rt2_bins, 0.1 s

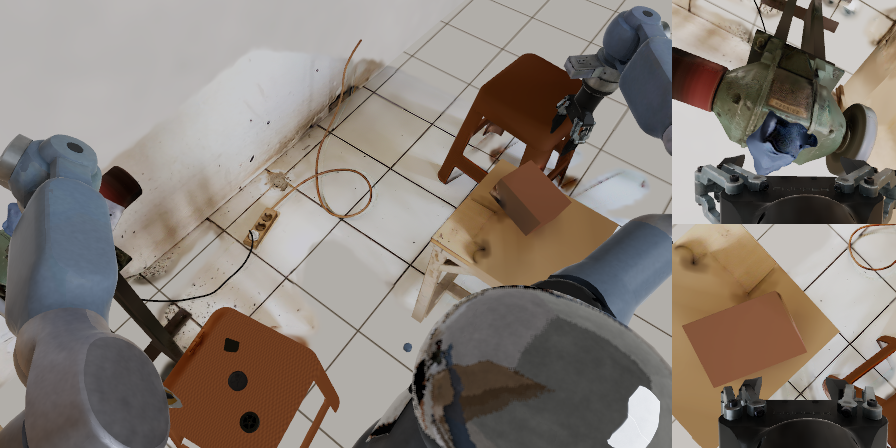R 166 -803 697, 7 7 -100, 71 -71 0, 70. L 749 119 883, 60 17 -78, -40 91 -11, 103. Camera 80 151 1594, 33 -42 -84, -78 -62 0

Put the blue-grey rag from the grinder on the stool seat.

0 128 128 128 128 128 128 85 128 127 128 129 129 127 0
